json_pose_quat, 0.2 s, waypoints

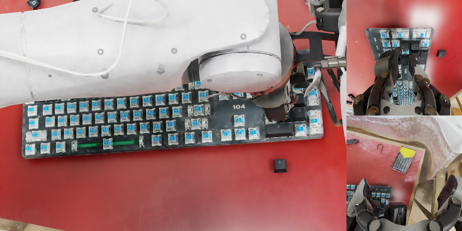R 463 -242 194, 81 12 -57, 16 -99 2, 121. L 367 -151 57, 8 -12 -99, -99 -11 -7, 13. Camera 112 -205 848, 26 24 -94, 10 -97 -22
{"right": {"position": [0.463, -0.242, 0.194], "rotation": [0.026, -0.884, -0.076, -0.461], "gripper": 0.121}, "left": {"position": [0.367, -0.151, 0.057], "rotation": [0.019, 0.743, -0.666, 0.072], "gripper": 0.013}}

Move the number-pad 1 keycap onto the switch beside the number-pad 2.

{"left": {"position": [0.368, -0.153, 0.060], "rotation": [0.019, 0.744, -0.665, 0.072], "gripper": 0.007}}
